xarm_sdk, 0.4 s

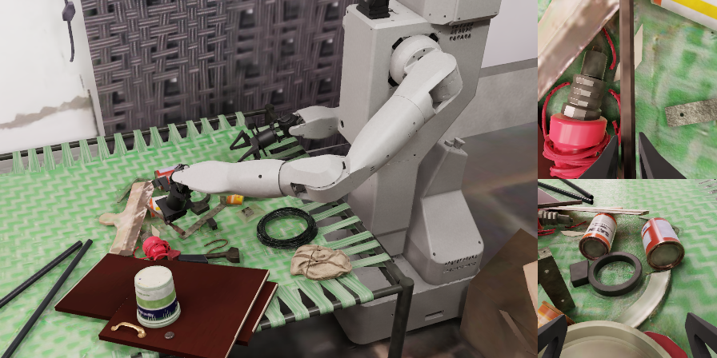R 437 -252 128, 93 -1 -38, -1 -100 2, 89. L 735 -21 87, 23 -34 -91, -93 -36 -10, 16. Camera 980 1557 1314, -28 -77 -56, -94 34 0
right.set_servo_cartesian([436.8, -252.4, 128.1, 177.7, -68.0, 1.7])
right.set_gripper_position(844)
left.set_servo_cartesian([734.7, -21.4, 86.6, -173.8, -23.6, -71.0])
left.set_gripper_position(149)

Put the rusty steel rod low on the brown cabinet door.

left.set_servo_cartesian([730.8, -23.6, 82.9, -174.1, -23.9, -70.9])
left.set_gripper_position(0)
